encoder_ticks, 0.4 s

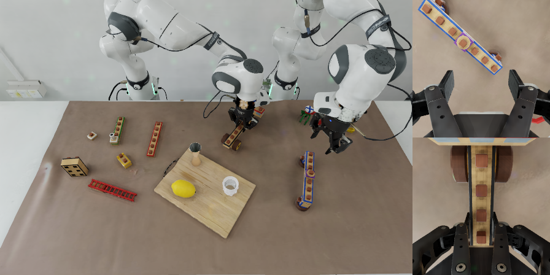R joints 18 30 40 -103 -22 124 -77, 372 118 51, -3 0 -100, 57 82 -2, 32. L joints -37 4 29 -106 -3 110 60, 580 353 219, 0 0 -100, -90 -43 0, 70. Camera 1043 -50 897, -59 1 -81, 1 100 1
2255,2388,2506,880,1798,3461,1174,32,1629,2094,2374,843,2017,3300,2730,70

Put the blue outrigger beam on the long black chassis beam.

2247,2409,2517,892,1804,3469,1137,0,1629,2094,2374,843,2017,3300,2730,70
